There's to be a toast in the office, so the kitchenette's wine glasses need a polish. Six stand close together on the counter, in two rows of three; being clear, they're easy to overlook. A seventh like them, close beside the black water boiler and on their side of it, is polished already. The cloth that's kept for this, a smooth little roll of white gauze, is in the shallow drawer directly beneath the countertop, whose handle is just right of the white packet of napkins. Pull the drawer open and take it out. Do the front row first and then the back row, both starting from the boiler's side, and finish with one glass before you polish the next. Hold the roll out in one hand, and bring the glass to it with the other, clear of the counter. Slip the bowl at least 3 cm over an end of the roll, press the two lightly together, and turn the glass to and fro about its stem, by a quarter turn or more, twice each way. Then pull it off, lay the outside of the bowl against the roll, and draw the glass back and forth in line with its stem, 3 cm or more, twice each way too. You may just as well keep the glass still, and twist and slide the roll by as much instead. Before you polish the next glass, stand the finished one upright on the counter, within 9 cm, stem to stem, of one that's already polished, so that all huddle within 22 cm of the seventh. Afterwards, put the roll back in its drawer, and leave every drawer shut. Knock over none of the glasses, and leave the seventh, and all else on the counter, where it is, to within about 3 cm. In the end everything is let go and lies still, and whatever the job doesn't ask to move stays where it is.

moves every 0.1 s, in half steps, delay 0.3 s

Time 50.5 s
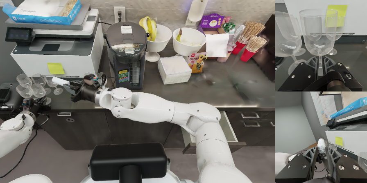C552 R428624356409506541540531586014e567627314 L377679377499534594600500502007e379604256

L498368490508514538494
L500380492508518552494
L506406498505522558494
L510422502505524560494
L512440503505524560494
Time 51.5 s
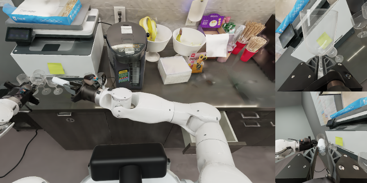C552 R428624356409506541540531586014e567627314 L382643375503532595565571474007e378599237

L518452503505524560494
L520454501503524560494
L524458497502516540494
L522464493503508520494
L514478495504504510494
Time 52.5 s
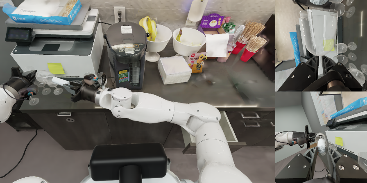C552 R428624356409506541540531586014e567627314 L390627375507532594493595468007e379598234

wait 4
R500500500518500491490 L510500496
R500500500539498484490 L520500493
R500500498563496471490 L535500486
R502502500582494462490 L541500480
R500500500590494460490 L543498472
R502504500590494458490 L538496468
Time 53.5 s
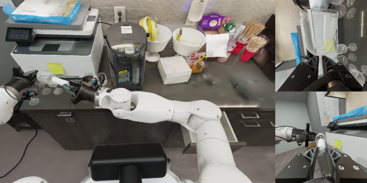C552 R428624356409506541541509591014e567623315 L392626374507531595493595469007e379597233

R502506500566496469490 L523496473
R500502500541498482490 L511498480
R500502500480502509490 L502500490
R500502502424506530490 L502500496
R502498502402508543490
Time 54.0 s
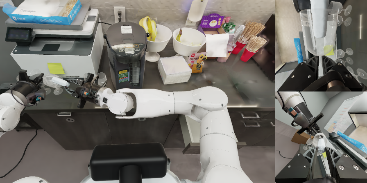C552 R428624356409505540529438573014e568610319 L401625367507531595493595469007e380597229

R502496502396508549490
R502498504391508551490
R502498504392508549490
R504496506392510549490
R504496508392510549490
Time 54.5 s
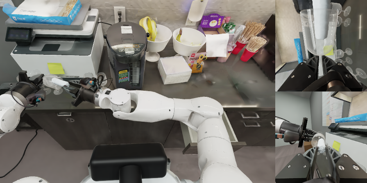C552 R428625355409507540541512590014e567623315 L401625367507531595492595469007e380597228

R504498506400508547490 L500502498
R504498508406510544490
R504500506488504505490
R504500506565498471490
R502500504598494455490
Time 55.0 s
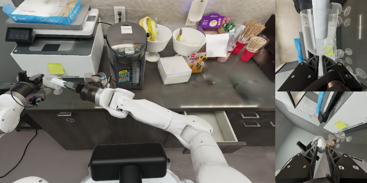C552 R428624355408506539523589539014e563640307 L401625367507531595493595469007e380597227

R500500500606492451490
R500502498609492449490
R500504500608492451490
R500504498608492451490
R502506500609494449490
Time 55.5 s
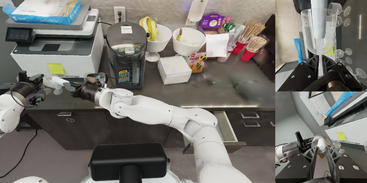C552 R428624356409505541536557573014e566633312 L401625366507531595493595469007e380597227

R502504500600494453490
R502504500594494456490
R500504502512500493490 L500498500
R500504500435504527490
R500498500402506545490
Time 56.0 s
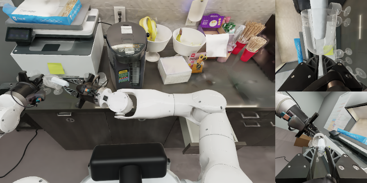C552 R428624356409505541532446578014e568614318 L401625366507531595493595469007e380597227

R502496504394508549490
R502496504392510549490 L500500500
R502494504391510551490
R502496504391510551490 L500498498
R502496504392508549490
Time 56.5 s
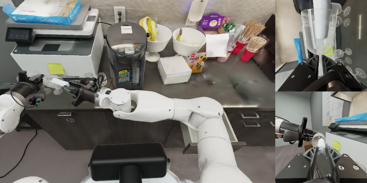C552 R428625356409507540540501592014e568621316 L401625366507532595493595469007e380597227

R504496506400508545490
R504498508406510544490
R504500506486504507490
R504500504565496471490
R502498502600494455490
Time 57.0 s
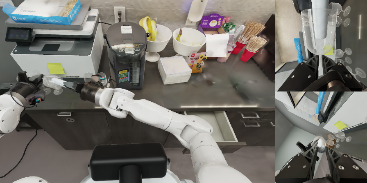C552 R428624355409506540520593531014e563640308 L401625366507532595493595469007e381597227

R500500502606494451490
R500504500609492449490
R500504500609492449490
R500504500606492451490
R500504498606492451490
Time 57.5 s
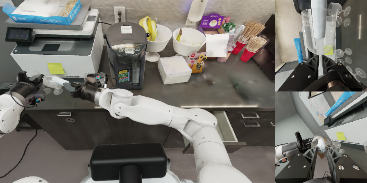C552 R428623356409505541539548579014e566631312 L401625366507532595493595469007e381597227

R502506500600494453490
R502506502594496456490
R502502500553498474490
R500502500512498493490
hold
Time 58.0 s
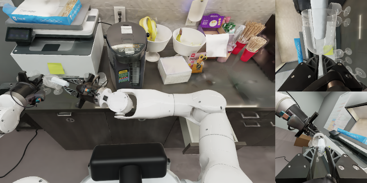C552 R428624356409505541532446578014e568612318 L401625366507532595493595469007e381597227

hold
hold
hold
R502500502480502509490 L495504514498508498494
R500500500457504520490 L491508526498514496494
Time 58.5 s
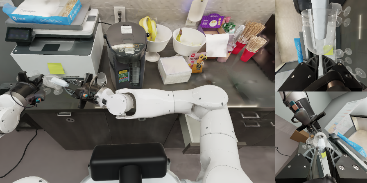C552 R428624356409506540527433570014e567608319 L401625366507532595493595469007e380597227

R500498500428506533490 L464506534500506498494
R500498500410506542490 L448508536
R502494500412506542490 L443506523
R502496502420506536490 L445502509
R502494502445504527490 L457494482
R500494502463504518490 L468486460
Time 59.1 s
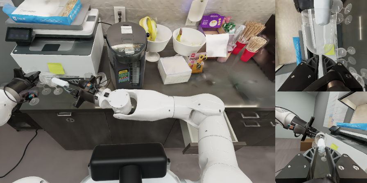C552 R428625356409507541540489591014e568618317 L394626372513532594492595469007e380597231

R500498502482502509490 L498486452
L530488455
L533498488
L515504515
L511504515
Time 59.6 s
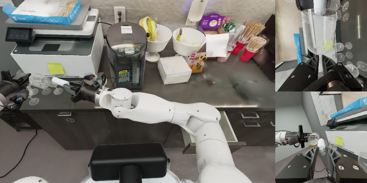C552 R428624356409506541540531586014e567627314 L389624366513532594492595469007e381596226

L514504503
L529502487
L543500480
L539500480
L529502485
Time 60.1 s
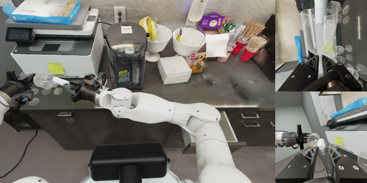C552 R428624357409506541541531586014e567627314 L394624366513532594493595469007e381596225

L504504496
L488506507
L469506517
L459508524
L461506522
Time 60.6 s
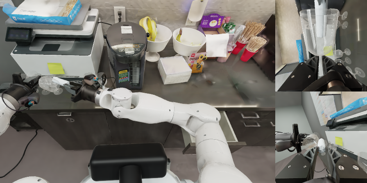C552 R428624356409506541541531586014e567627314 L400623363513532594492595469007e382596223

L471506517
L496502504
L514502495
L535500486
L543500478
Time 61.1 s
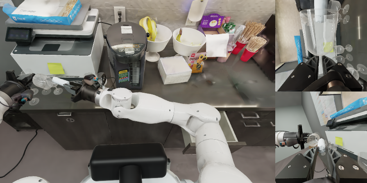C552 R428624356409506541541531586014e567627314 L392624367513532594493595469007e381596226

L539500480
L529502483
L506504496
L488504507
L467506518
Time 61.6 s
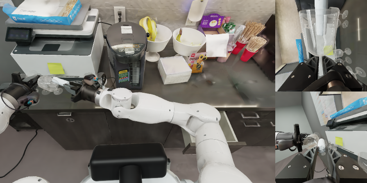C552 R428624356409506541541531586014e567627314 L399623363513531594492595469007e382596223

L457508524
L463508520
L473506517
L480500495
L483494477
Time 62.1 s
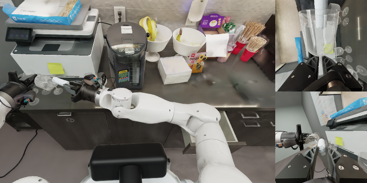C552 R428624356409506541540531586013e567627314 L395624365513532594492595469007e381596225

L487494481
L494498494
hold
hold
L482498489499496488494
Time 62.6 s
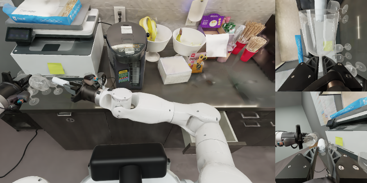C552 R428624356409506541540531586013e567627314 L390623364513532594492595469007e382596223

L467498478497490476494
L479528485496480460494
L508562498495474446494
L536586506493474442494
L546592510493476442494
L553594513491476440494
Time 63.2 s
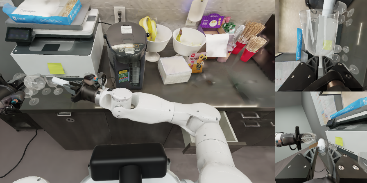C552 R428624356409506541540531586013e567627314 L386624362511530595512594468007e383596221

L555594517491476440494
L567590527493476440494
L574588536493476442494
L588586546493480444494
L592586554493480444494
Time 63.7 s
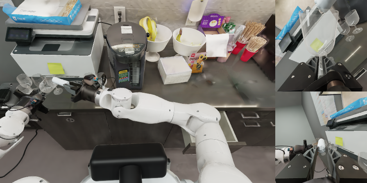C552 R428624356409506541540531586013e567627314 L396647365503531595572566477007e380598232

L591586558493480444494
L593584558493480446494
L573568566494486462494
L555550575495492474494
L528526581499496488494
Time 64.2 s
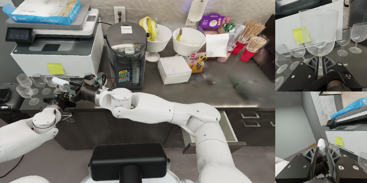C552 R428624356409506541540531586013e567627314 L415667377498535594598517496007e380604259

L514514581
L505516554
L505522528
L504524508
L502518502
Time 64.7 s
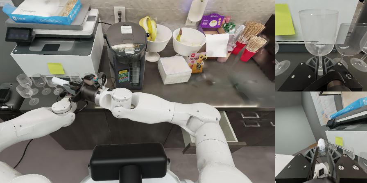C552 R428624356409506541540531586013e567627314 L423676395498537593600500502007e387609279

L502512500
L502508500
L502506500
L500504500
L502504498
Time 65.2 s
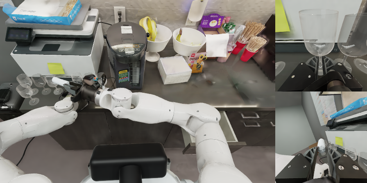C552 R428624356409506541540531586013e567627314 L423679398498537593600500502007e389611282

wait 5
L500500500500500500530
L500500500500500500530
L498482454500500500522
L498464408500500500505
R500500500502500498490 L457466402
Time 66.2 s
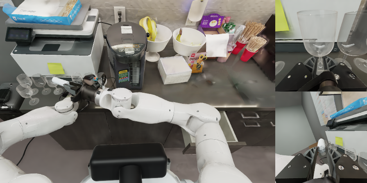C552 R428624356409506541540531586013e567627314 L423679398499537593600501501022e388611281

L418474416502496498500
R500500500504500496490 L381488436502490500500
R500502498504500494490 L374498450500490500500
R500500498506500494490 L368502456500492500500
R500500498506498496490 L366502456502492502500
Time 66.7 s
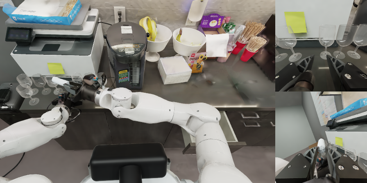C552 R428624356409506541541530586013e567627314 L415673379499536593600500501035e381606264

R500500498504498496490 L362504453502490502500
R500502500504500494490 L366504454500490500500
R500500502506500494490 L368504456500490500500
R500500500506500494490 L370502458502490502500
R500500500504500496490 L400502465500492502500
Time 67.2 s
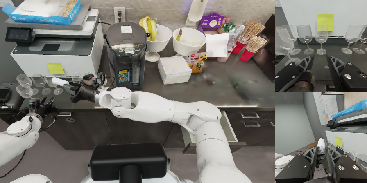C552 R428624356409508541541525588013e567626315 L386673369495535594600499506035e378602247

R500500498504500496490 L427502473
L465502486
L482502493
hold
hold
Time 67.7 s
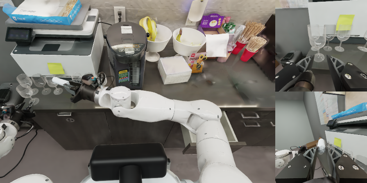C552 R428624356409509541542521588013e567624315 L364673362491534594600499510035e378600241

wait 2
L495506516
L494514534
L497522558
L497526570
L499522560
L502518546
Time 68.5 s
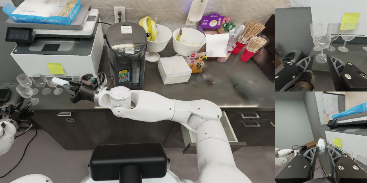C552 R428624356409510541542520589013e567624315 L360675365489534593599500512035e378601245

L503510524
L504504510
hold
hold
hold
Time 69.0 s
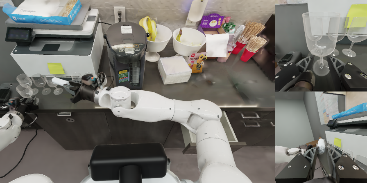C552 R428624356409510541542520589013e567624315 L359679376490534593599500511035e379605256

hold
L502500500502500500465
L500500500502500500465
L500502498500500500478
L500500500500500500494
L500500500500500500494
L500500500500500500494
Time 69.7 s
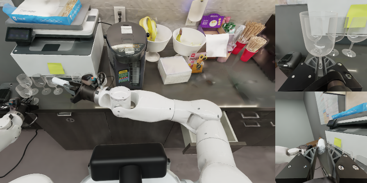C552 R428624356409510541542520589013e567624315 L359679376490534594599500511007e379605256

L500484500
L500468498
L498420492502504510494
L497380488503506520494
L504364490508512536494
L518374493510520551494
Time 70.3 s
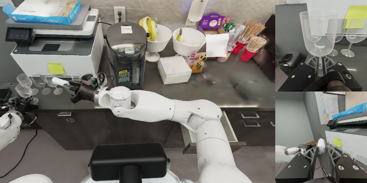C552 R428624356409510541542520589013e567624315 L360676375491536593600501509007e379604253

L532404500507522556494
L536426504507522558494
L544444506505524560494
L544450506505524560494
L546454506505524558494
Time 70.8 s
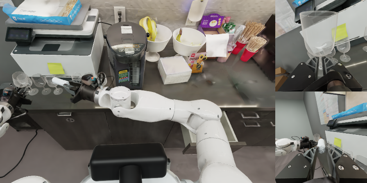C552 R428624356409510541542520589013e567624315 L365650373493529595591542494007e378599240

L544458506505524560494
L544458506505524560494
L544458506503524560494
L546456504503524560494
L548452502505524558494
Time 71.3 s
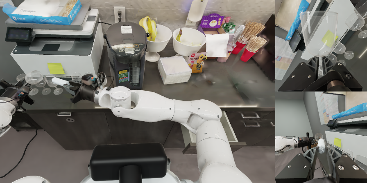C552 R428624356409510541542520589013e567624315 L377639375500523597550584480007e379598237

L540458498504516538494
L528464493503508520494
L514478493502504510494
L502486498
L498492500
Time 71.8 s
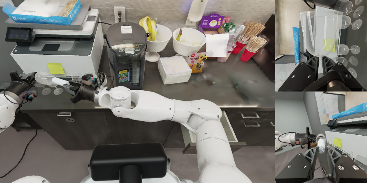C552 R428624356409510541542520589013e567624315 L388630375508523597504597477007e379598235

L500492500
L500492500
L500492500
L500494500
hold
hold
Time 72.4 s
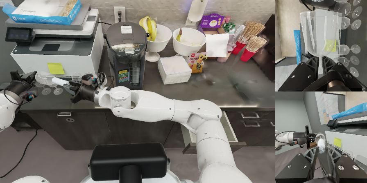C552 R428624356409510541542520589013e567624315 L389629375508523597501597477007e379597234

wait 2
R498500500482500509490 L510500496
R498500500463502516490 L518500493
R500500502437508529490 L531498485
R502498504416510538490 L539496480
R502498504410510542490 L541496474
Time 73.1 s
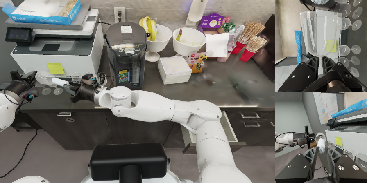C552 R428624356409510540541529586013e567626314 L390628374508523597501597477007e379597233

R502496506410512542490 L538494468
R502498506434510531490 L523496473
R502498506459506520490 L511498478
R502498504520498491490 L501502488
R502500506574494467490 L498504496
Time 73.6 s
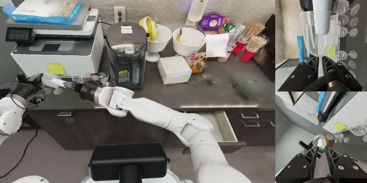C552 R428624355409510540527589538013e563638309 L400626369509522597501597478007e380596229

R502502504598490457490 L498504500
R502502500604488453490 L498504500
R502504500608490451490 L498504500
R500504500609490449490 L498504500
R500504500607488449490 L500504498
